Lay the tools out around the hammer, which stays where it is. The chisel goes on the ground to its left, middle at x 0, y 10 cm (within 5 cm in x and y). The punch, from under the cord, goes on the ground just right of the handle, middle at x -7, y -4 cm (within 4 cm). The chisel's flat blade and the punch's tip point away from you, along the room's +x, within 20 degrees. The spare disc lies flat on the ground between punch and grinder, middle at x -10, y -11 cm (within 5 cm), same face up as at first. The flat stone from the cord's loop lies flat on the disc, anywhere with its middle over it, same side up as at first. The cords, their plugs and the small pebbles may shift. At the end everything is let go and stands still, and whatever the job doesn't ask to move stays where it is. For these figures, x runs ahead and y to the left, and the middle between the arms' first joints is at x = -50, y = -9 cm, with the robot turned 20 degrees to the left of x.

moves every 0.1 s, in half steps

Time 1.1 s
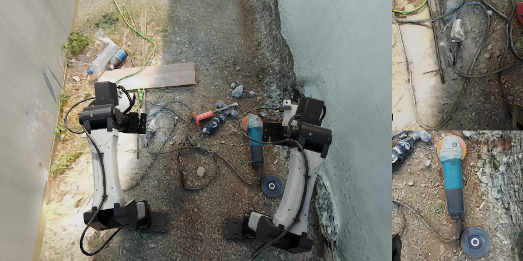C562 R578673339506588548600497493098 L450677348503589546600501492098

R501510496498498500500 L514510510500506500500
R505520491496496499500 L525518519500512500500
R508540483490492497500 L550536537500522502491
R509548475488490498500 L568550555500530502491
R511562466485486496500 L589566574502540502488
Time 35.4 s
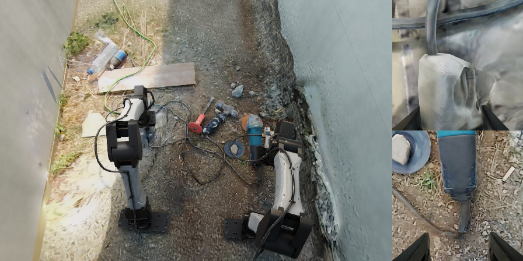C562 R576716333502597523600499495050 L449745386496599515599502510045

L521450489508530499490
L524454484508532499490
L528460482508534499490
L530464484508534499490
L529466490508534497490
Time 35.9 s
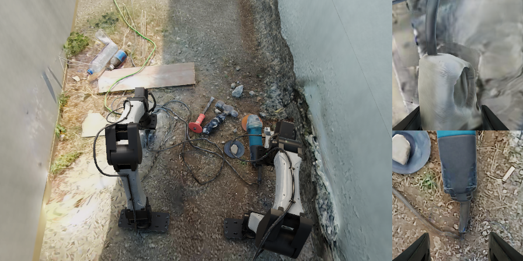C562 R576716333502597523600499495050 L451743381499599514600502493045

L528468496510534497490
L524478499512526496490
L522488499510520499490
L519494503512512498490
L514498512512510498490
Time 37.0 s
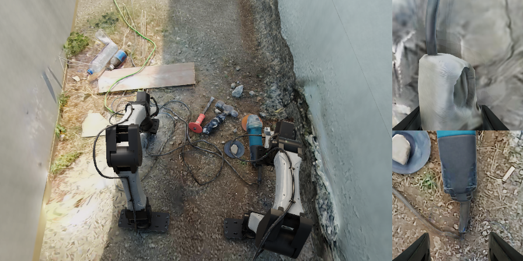C562 R576716333502597523600499495050 L453746378501599514598501482045

L510490515510504497490
L510490513508504497490
L508490511506502499490
L505490505
L500492498
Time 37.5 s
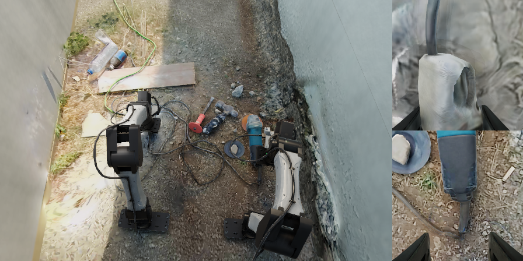C562 R576716333502597523600499495050 L455746380503598518598501479045

L495492497
L495492497
L495492497
L495492497
L496492499
L496492499
L496494501
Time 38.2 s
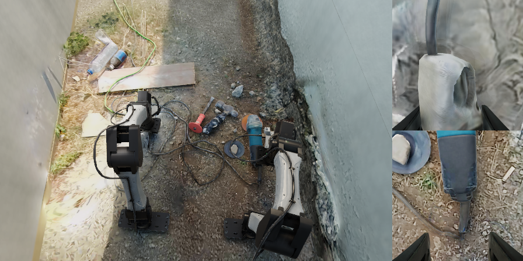C562 R576716333502597523600499495050 L455746379503598518598501479045

L496494503
L496496503
L496498503
hold
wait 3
R488504512498504500500 L499506504
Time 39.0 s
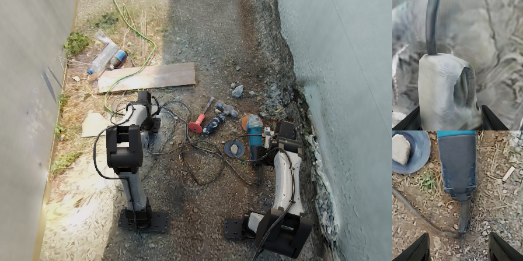C562 R576717333502597523600499494050 L455745379503598518598501479045

R475508522496506501500 L497512507
R448514546490512501492 L497512505500500500520
R426512565488518502492 L499512504500500500520
R411510585488526504489 L499492504500500500516
R406510590486532504493 L500474502
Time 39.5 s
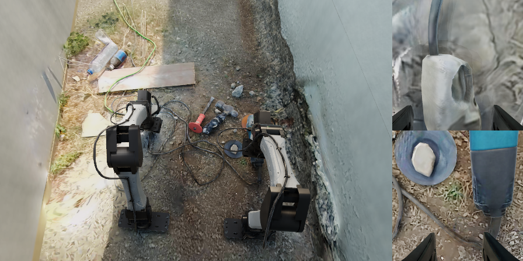C562 R562722343501599512600500491038 L455744381503598519598501479064

R405512588484536504489 L500448500
R405514584482538503492 L499430492
R409514573482536503490 L496420486
R414514565480534503494 L493422481492500499500
R421514554480532503492 L466450476490490499492
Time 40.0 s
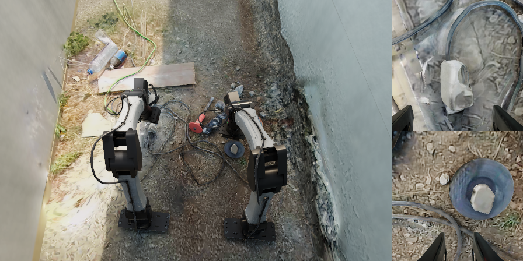C562 R543727363500600503596501474023 L455726384502597525598503480063

R424516545478528503494 L438478474488478498492
R432532532478524503493 L414504478488470498488
R439546523478520503500 L405516485490466497492
R458564504482514501500 L410522492492466499488
R471574498488510500500 L413530498494466499492
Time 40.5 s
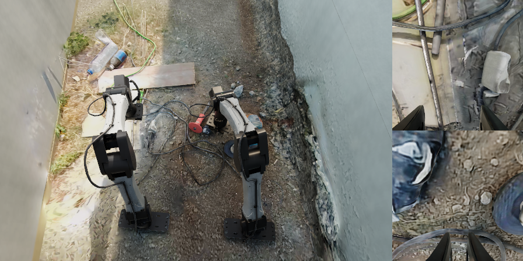C562 R533737371498600493593499462015 L438721383498597525600502499044

R481568493494506501500 L435554499492474497490
R485564496 L454580500490482497493
R488558498 L478598501490492497493
R488554502 L494606499490496497500
R488538500 L497590496490498497500
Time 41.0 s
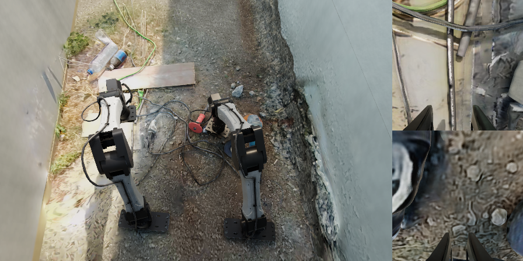C562 R532747371498600492592499460015 L431728383496597524600502509032

R488524498 L498568498492498497500
R489512495 L498550500493498497500
R491508491 L499548496492498497500
R490508489 L499550492490500497500
R490508487 L501550490490500497500
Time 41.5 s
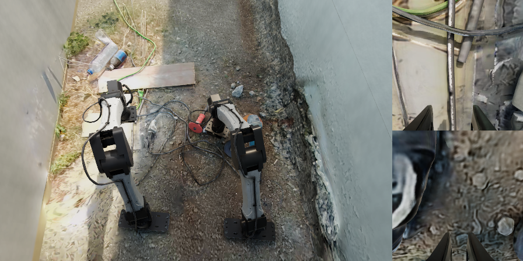C562 R531749372497600494592500460015 L431731384495597524600502509032

R492508489 L500544488490500497500
R497506490 L499530490492500497500
R499504492 L498510498
R501502494
R501500496 L498496502
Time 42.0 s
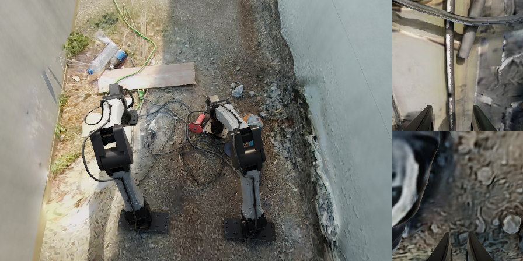C562 R530750371497600492592499460015 L431736382496598520600502509032

L500496502
L500496502
L500496502
L498496502
L500496502
L500496502
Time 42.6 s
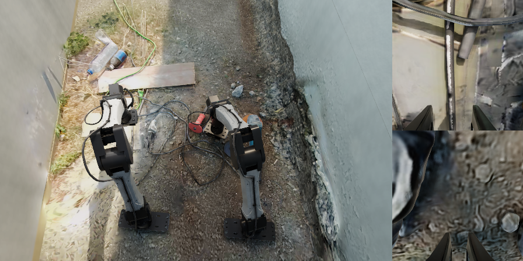C562 R531750370497600491592499460015 L431736383496598520600502509032

hold
hold
hold
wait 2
R494498489 L496506515502500500495
R488496475 L494512529506500501495
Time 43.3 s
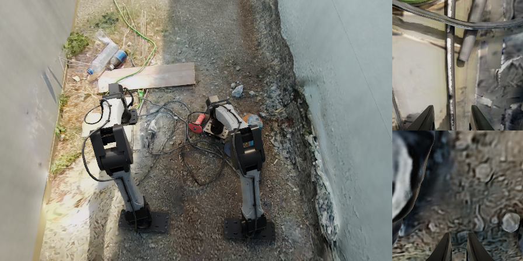C562 R530751369498599490592498460015 L430735384496598521600502509029

R483494462 L490522546506498501492
R478484461 L489528554508498501494
R473480455 L489528562510498501491
R471480454 L490524560512498500494
R469480454507502503500 L495522547510498501500
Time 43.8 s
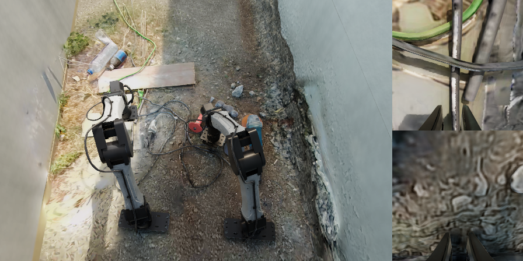C562 R526751359500599488592496462015 L428741393495597524600502510017

R469480454507502503500 L497522535508498501500
R470478458507502505500 L501524520506498499500
R470476462509504505500 L502526514
R480478475507504505500 L504528512
R488478490507504505500 L505534505
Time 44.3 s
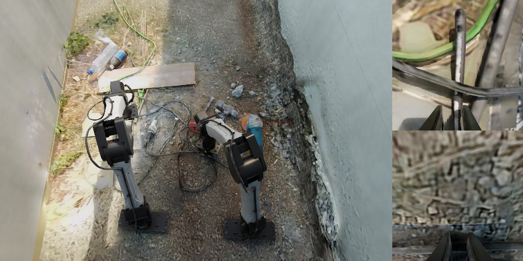C562 R522751351500599489592495462015 L427744396495596527599503510017

R496462503507504505500 L506542499
R499444506507502505500 L508546497
R499414510507502505500 L508536497
R502388516507502505500 L506526499
R504388516507502503500 L506526497
